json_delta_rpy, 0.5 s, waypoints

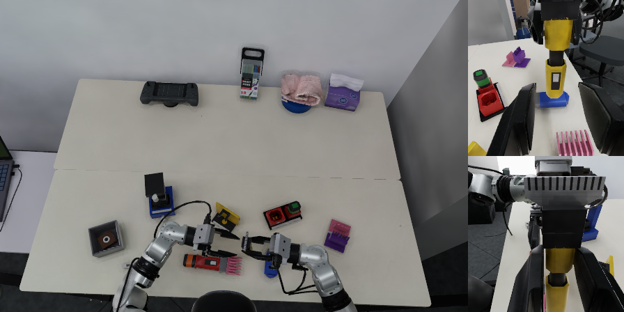R 250 -42 193, 14 98 -11, 99 -13 4, 22. L 256 -7 157, -14 -98 -16, -99 15 -4, 37. Camera 26 -6 1099, 47 1 -88, 4 -100 1

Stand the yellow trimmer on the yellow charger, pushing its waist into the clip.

{"right": {"position": {"x": 0.1, "y": 0.0, "z": 0.1}, "rotation": {"roll": 0.1, "pitch": -0.1, "yaw": 0.1}, "grip": 0.00}, "left": {"position": {"x": -4.4, "y": -32.5, "z": -9.3}, "rotation": {"roll": 0.6, "pitch": -0.5, "yaw": 0.0}, "grip": 0.44}}
